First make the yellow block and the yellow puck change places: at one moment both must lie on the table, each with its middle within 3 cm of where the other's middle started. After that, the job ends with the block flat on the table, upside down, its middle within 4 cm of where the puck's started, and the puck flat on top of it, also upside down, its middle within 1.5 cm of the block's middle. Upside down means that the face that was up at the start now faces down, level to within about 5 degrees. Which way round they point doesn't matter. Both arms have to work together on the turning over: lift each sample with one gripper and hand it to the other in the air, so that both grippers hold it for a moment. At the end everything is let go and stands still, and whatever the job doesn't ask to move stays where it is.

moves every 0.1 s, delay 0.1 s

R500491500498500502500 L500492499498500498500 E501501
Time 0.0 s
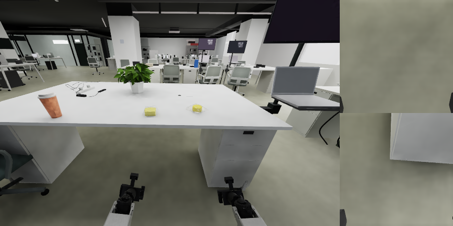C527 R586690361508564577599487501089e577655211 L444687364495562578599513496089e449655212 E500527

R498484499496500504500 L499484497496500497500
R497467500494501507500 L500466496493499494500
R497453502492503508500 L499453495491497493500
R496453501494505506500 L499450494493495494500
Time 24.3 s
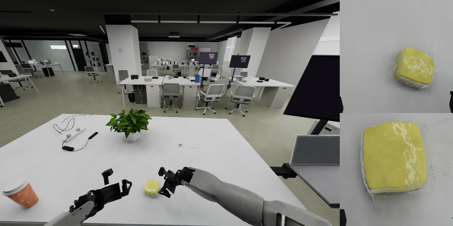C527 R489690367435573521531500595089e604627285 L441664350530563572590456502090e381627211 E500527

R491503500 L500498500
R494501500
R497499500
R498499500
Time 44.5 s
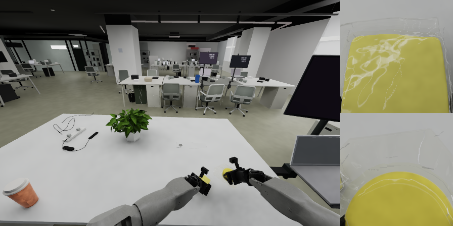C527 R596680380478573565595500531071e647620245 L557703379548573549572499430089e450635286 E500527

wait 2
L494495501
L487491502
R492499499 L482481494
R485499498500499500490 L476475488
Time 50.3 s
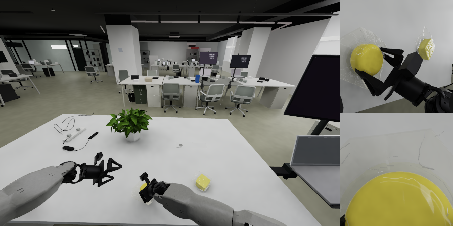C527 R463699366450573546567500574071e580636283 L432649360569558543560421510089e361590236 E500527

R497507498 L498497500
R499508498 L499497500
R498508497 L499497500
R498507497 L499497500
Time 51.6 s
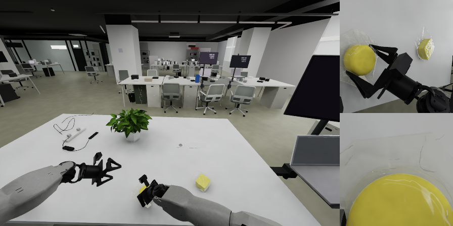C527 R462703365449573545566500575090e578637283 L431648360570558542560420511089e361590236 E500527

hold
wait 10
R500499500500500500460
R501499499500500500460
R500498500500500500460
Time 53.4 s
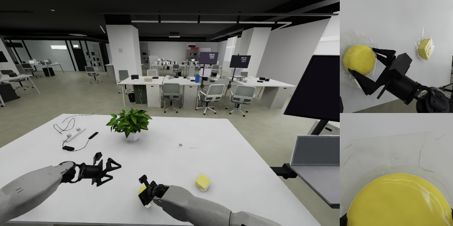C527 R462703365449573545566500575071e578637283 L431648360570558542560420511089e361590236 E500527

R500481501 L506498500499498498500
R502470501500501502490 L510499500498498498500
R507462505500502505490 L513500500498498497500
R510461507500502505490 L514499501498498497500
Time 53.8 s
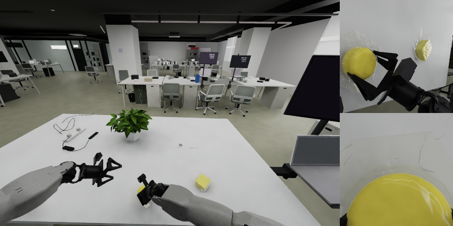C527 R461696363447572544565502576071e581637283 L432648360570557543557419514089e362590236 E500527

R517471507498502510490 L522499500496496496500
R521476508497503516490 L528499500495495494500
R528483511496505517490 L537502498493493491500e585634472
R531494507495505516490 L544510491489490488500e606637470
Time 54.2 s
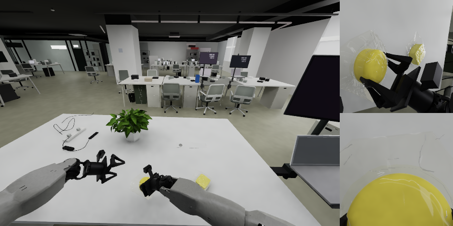C527 R466682367436562544566516574071e589636281 L437644363570556544555418516089e365597237 E500527

R528494505495504517490 L545515488487488486500e639654467
R526490505496504517490e513492476 L543516490486485485500e657648467
R526486508496505517490e509491478 L543521490484482484500e663637467
R524488507496505518490 L545528489482480482500e685642468
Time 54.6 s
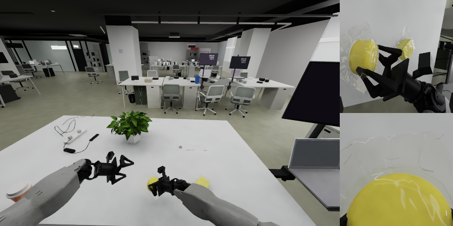C527 R476684369424547545563536568071e595637272 L448644362573554542552417519089e374613236 E500527

R523490504495504518490 L550536486480478481500e697642469
R526492506495504517490 L554542485478477479500e691634467
R527493508496505517490 L558542483477476478500e687613467
R526492508496505517490e502500484 L561539483475475476500e679600467
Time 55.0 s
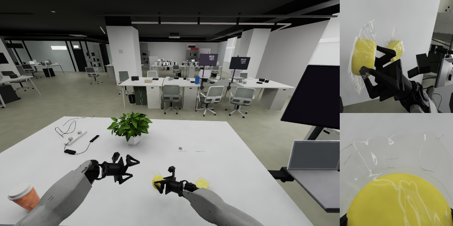C527 R482682371416528546553556564071e596640266 L454646363573552544546415524089e388629235 E500527

R525492506496505517490 L565536483474474475500e671589467
R523490506496504518490 L569536484473474475500e662580468
R514497503497502510490 L563536482475477477500e646569470
R515497505497503510490 L566532483475478476500e636559472
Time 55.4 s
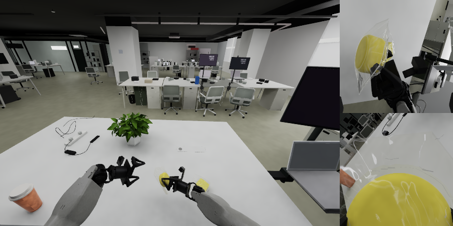C527 R493678374414510549541570558071e599640261 L464647364573549547537413533089e407640233 E500527

R518489506497504515490 L568526484475478476500e626549474
R523487509496505518490 L572521487476480477500e614539478
R523492507496504518490 L574517489477481477500e600530482
R520494506496504516490 L571516495480484480500e583522489
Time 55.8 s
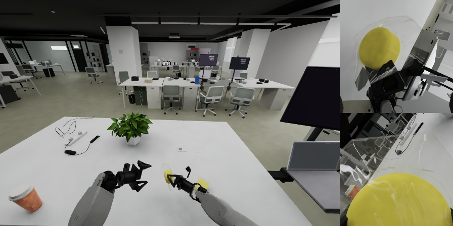C527 R501674377416493553527580553071e598642258 L474652362573546551521415548089e426650229 E500527

R515494505496503514490 L564513500484488484500e565514495
R512493503497502512490e490505492 L551510504489492489500e546508500
R511493504498502510490e490504493 L535506505495497494500e525502504
R509495502498502509490 L513504507
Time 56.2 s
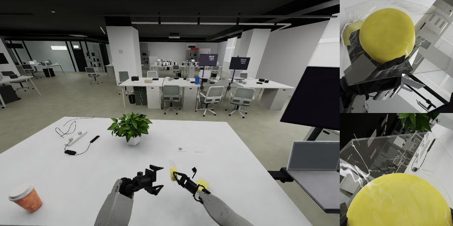C527 R509671379420480557514586549071e595644256 L494657362574542552500422563089e445655227 E500527

R507497502497502508490 L500501509
R506497501498501507490 L502500507
R507495503499501506490 L505500505
R505496503499501503490 L504500504
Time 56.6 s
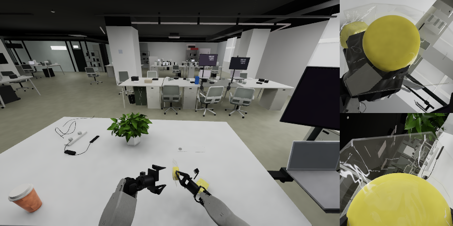C527 R511670380424473559505588547071e593645255 L495659364574542553499422563089e447655229 E500527

R505495503499501504490 L505500503
R506496502498501505490 L506500504
R505496502499501505490 L506500503
R503498501 L505498502
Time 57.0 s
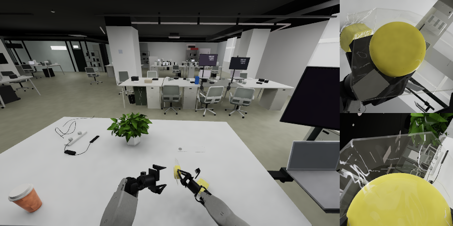C527 R513669381426470560501589546071e592646255 L496660365574542553499423563089e447655230 E500527

L503497501
R500497501 L502497501
R500497500 L502498501
R500497500 L502498501
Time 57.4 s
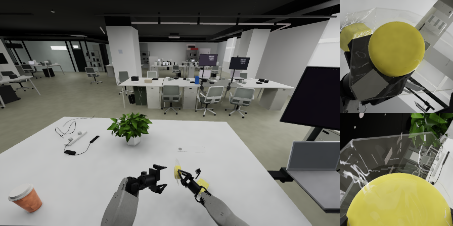C527 R514670381427469560500589546071e592646254 L497660366574542553499422563089e447655230 E500527

R500498500 L501498500
R500498500
R500498500
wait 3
R500498500
R501498501
hold
hold
L505501504
L510504507
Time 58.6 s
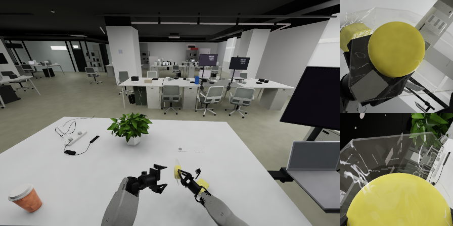C527 R514669381427469560500589546071e592646254 L497660366574542553499422563089e448655231 E500527

L521508512
L528510517
L521506513
L519505514
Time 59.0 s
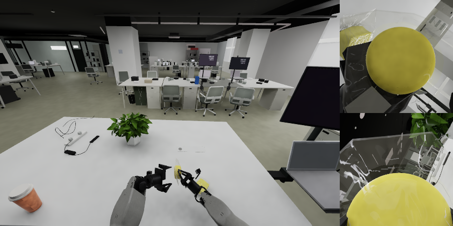C527 R514669381427469560500589546071e592646254 L505665370574543552500423563089e452654234 E500527

L521509518e524496515
L514509513e521496511
L519504513
L519506517
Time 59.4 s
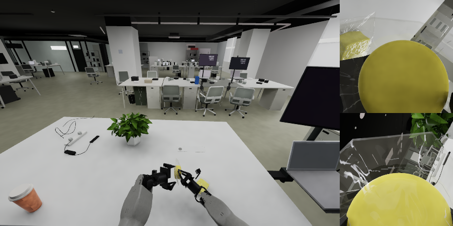C527 R514669381427469560500589546071e592646254 L512669375573543553499423564089e459654239 E500527

L512510517
L509504512
L505499506501501500460
L503498502501501500460
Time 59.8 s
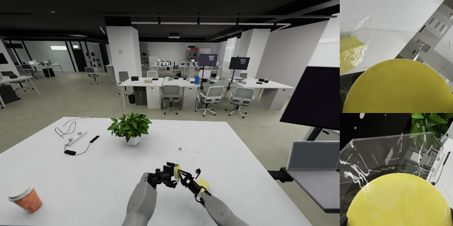C527 R514669381427469560500589546071e592646254 L516672380573543553499423563089e462652244 E500527

R499498500 L501498500500500500460
L501499499500500500460
L501498499500500500460
L501498499500501500460
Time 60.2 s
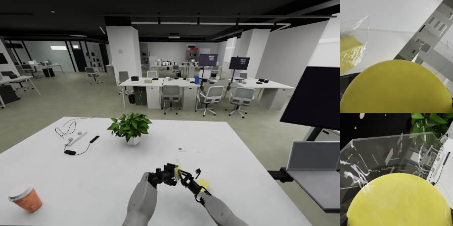C527 R514669381427469561500589546071e592646254 L516672381573542553499422563072e462652244 E500527

hold
L501498500
R500499499500500500520 L500498500
R500498499500500500520
R499498500500500500518
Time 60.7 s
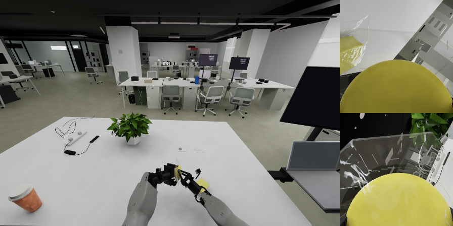C527 R514669381427469560500589546080e592646254 L516672381573542553499422563072e462652244 E500527

L499498500
L500498500
L500498500
L499498500
R506501495 L499498501
R513504490 L500498500
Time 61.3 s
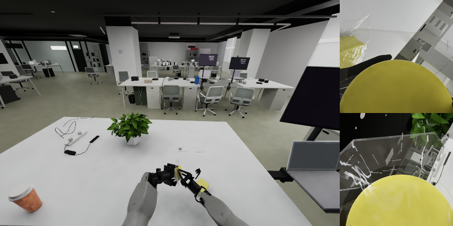C527 R514669381427468560499589546090e592646254 L517672381574542553500422563072e462652244 E500527

R522509482 L500498500
R531513478
R525512483
R526508486499500497500 L502499500501501502490
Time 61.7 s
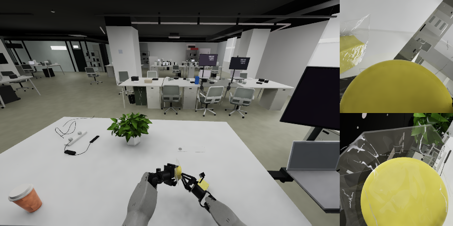C527 R521672374427468560499589546090e598646249 L517672381574542553499422563072e462652244 E500527

R530503485500500495500 L503499500503502503490e502498501
R535500484501499494500 L505499500503503504490
R528503492500500495500 L503497501502502502490
R528502494500500492500e520493489 L506496501504504503490
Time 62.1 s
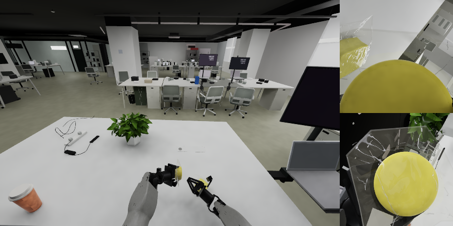C527 R531673369425472560504589546090e607645243 L517673381573544552504421561072e462652245 E500527

R529496494501498489500e525490489 L509498501506506506490
R535493493501498488500 L510499501507507508490
R544496496501499486500 L507498502507506508490
R545494496502499486500 L506498502508507508490
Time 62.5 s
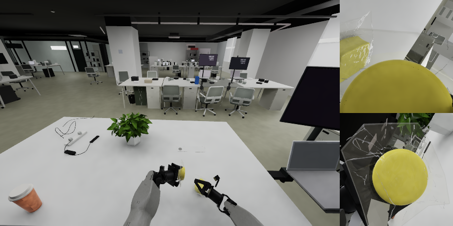C527 R542673367421483558516587547090e617641240 L522673380574546550515417554072e461651246 E500527

R540494495501498486500 L508498501508507508490
R539494494501498487500 L508499501507507509490
R540494495501498487500 L508498502507507508490
R540494495501499486500 L508497503508508508490e485493512
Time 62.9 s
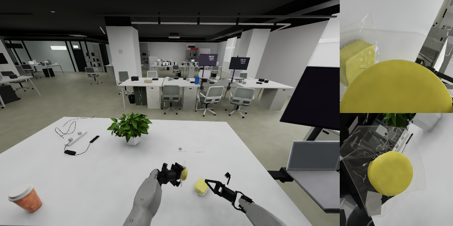C527 R557671365417496556530582549090e630634237 L526673380573549547530415543072e458651249 E500527

R541494495501499486500e526479490 L508498502508507508490e483493513
R540493495501498486500e524480491 L505498503508507509490
R539496494501498487500 L504498503507507509490
R537496493501498487500 L507498503507507509490
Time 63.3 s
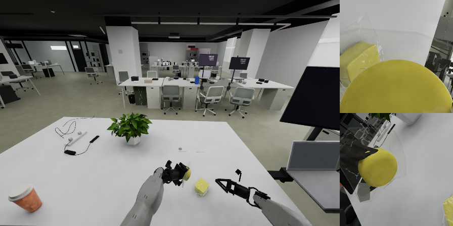C527 R573668365417511555544574551090e640626235 L530674380572553545543415530072e453649253 E500527

R539495494501499486500 L510497502508507508490
R539494494500499486500 L509498502508507508490e487491514
R540494494500498487500 L508499501507508508490e485490515
R541493495501498486500 L503498505508507510490
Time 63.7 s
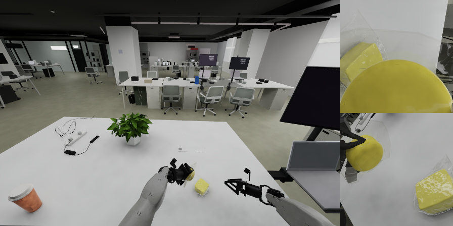C527 R585668362419524554554566553090e648618233 L535674379571555543554417518072e451647257 E500527

R538493496501498487500 L502496507508506509490
R531493496501499490500e513482494 L510496503509509509490
R525494497501499491500e509486495 L514498501510510511490
R512496497500499496500 L514499502511511513490e488485521
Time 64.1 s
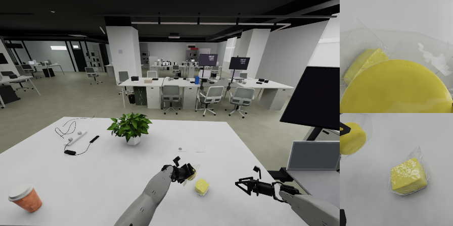C527 R601665361424537553564553555090e656609231 L538675380567561542567426500072e447644263 E500527

R503502496 L513496503511511512490e487483523
R500502497 L509494507512510512490
R499502498 L505494510512509512490
R499501498 L511496506512510512490
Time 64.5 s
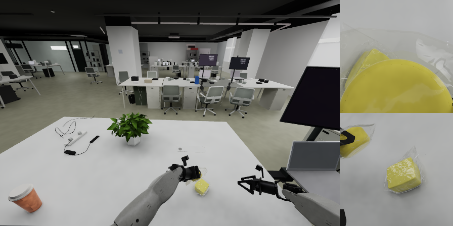C527 R603664361424539553565552555090e657607230 L545676379563566541577440477072e444639270 E500527

R499501498 L514498503511510512490
L514497503511510512490e497482522
L514495504511511512490e497480524
L513492507512511512490
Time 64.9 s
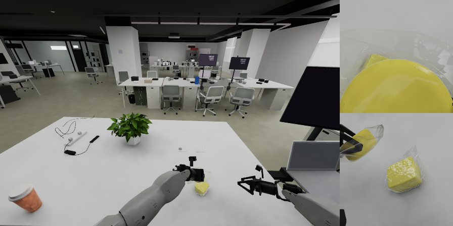C527 R603665361424539552565552555090e657607230 L551678378558570542581459457072e444634277 E500527

L510492509512510512490
L513495506512510512490
L515497502511511512490
L516500502510510510490
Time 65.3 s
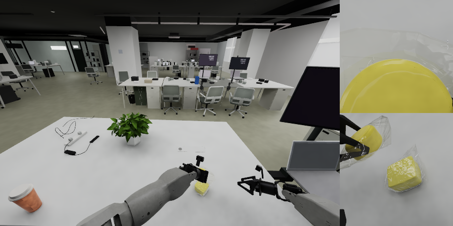C527 R603665360424539552565552555090e657607230 L555678380551572546578482440072e445628284 E500527

L514501504509508509490
L509502505507506507490e506485515
R500498500 L506503503504504503490e503488510
R500498500 L502501504
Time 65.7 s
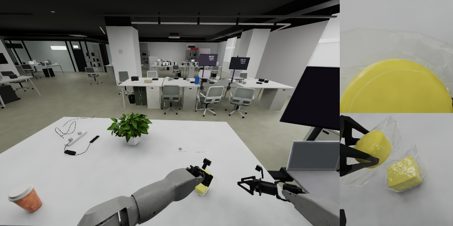C527 R603665360424539552565552555090e657607230 L560681379548574548572498431072e447624289 E500527

R500498500 L499501505
L500505502
R500498500 L501505501
R500498500 L502505499500501501490
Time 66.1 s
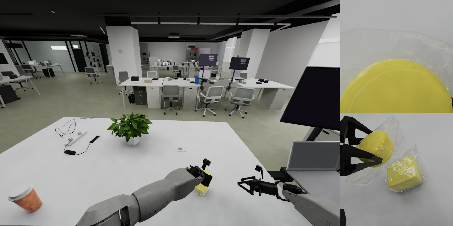C527 R603665360424539552565552555090e657607230 L559683381548573548572498431072e448623290 E500527

R501498500 L502502499
R501498500
R500498500
R500498501
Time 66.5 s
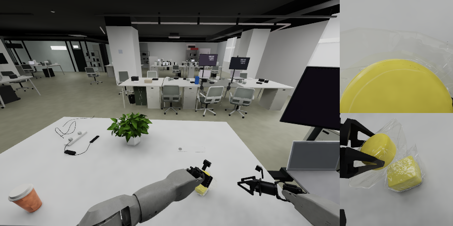C527 R603665360424539552565552555090e657607230 L560685380548574548572499430072e448624290 E500527

R500498501
R500498500 L501498500
R500498500
R500498500
R500498501
R500498501
R500498500 L500498500
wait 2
R500498500 L500507501
R500498500 L499516502
R500498500 L498528503
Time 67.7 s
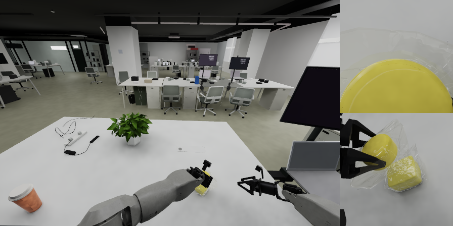C527 R603665360424539552565552555090e657607230 L560686381548573548571499430072e449624290 E500527

L498533503
R500498500 L499529501
R500498500 L500520498
R500498500 L501514499
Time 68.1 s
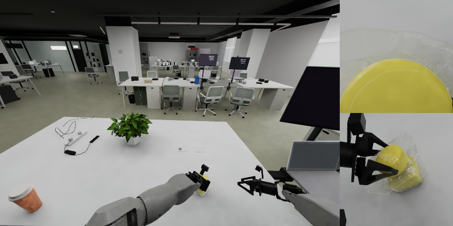C527 R603665360424539552565552555090e657607230 L559698382547574548572499430072e453625289 E500527

L502507500
L501502500
L500498500501499500520
R500498501 L500498500501500500520
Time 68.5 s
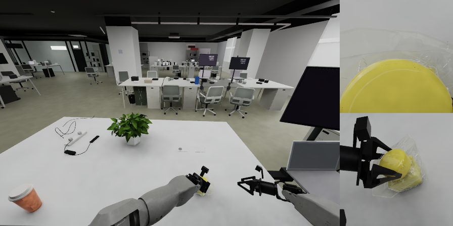C527 R603665360424539552565552555090e657607230 L559701382548574548572499430072e455626288 E500527

L500499500500500500517
hold
hold
L500498500
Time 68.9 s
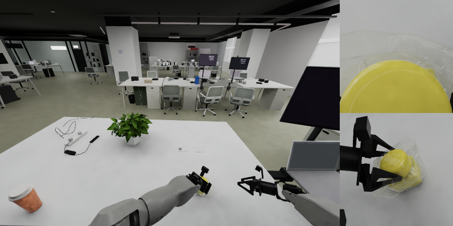C527 R603665360424539552565552555090e657607230 L559701382548573549572500430089e455626288 E500527

hold
L494495501
L488492502
L482482494
L475474488e464503490
L474464483e458503486
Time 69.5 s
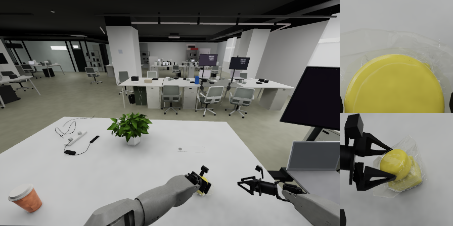C527 R603665360424539552565552555090e657607230 L557696380548573548571499430089e449626287 E500527

L475464477
L484461476
L491456481
L495464490
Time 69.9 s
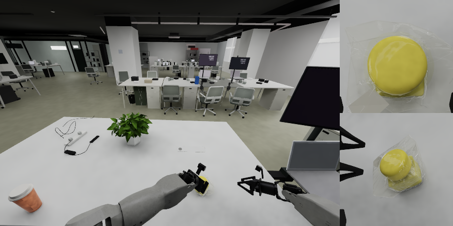C527 R603665360424539552565552555090e657607230 L548681372547574548572500430089e435627283 E500527

L500474493
L499489496
L499496498e496494503
L498499500e496494503
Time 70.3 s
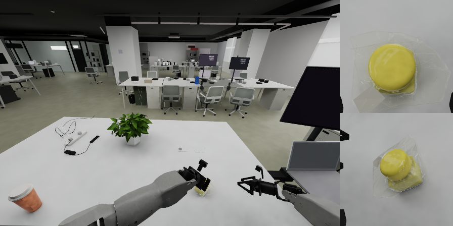C527 R603665360424539552565552555090e657607230 L549672370548573548571499430089e432626283 E500527

L498498502
L498496503
L499497502
L499498501
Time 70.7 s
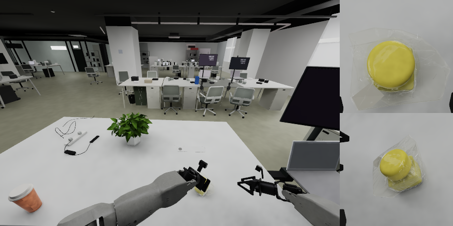C527 R603665360424539552565552555090e657607230 L549673369548574548571499430089e432625284 E500527

L499498501
L499498501
hold
hold
hold
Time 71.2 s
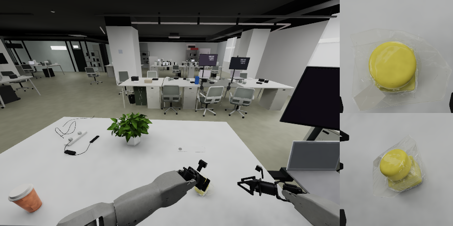C527 R603665360424539552565552555090e657607230 L549672370548573548571499430089e432625284 E500527

hold
hold
hold
hold
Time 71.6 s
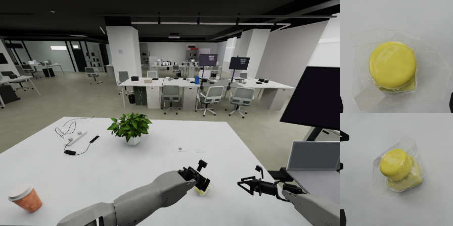C527 R603665360424539552565552555090e657607230 L549672370548573548571499430089e432625284 E500527

hold
hold
hold
hold
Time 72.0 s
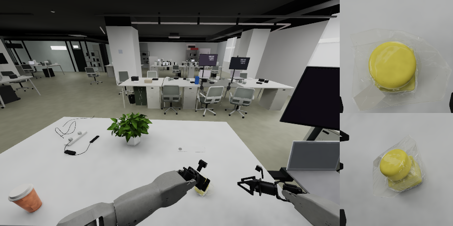C527 R603665360424539552565552555090e657607230 L549672370548573548571499430089e432625284 E500527

hold
hold
hold
hold
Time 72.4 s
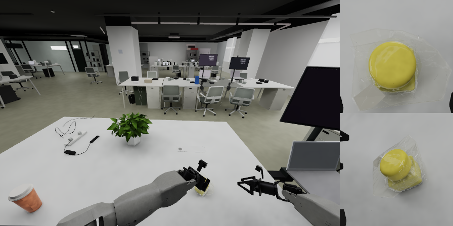C527 R603665360424539552565552555090e657607230 L549672370548573548571499430089e432625284 E500527

done
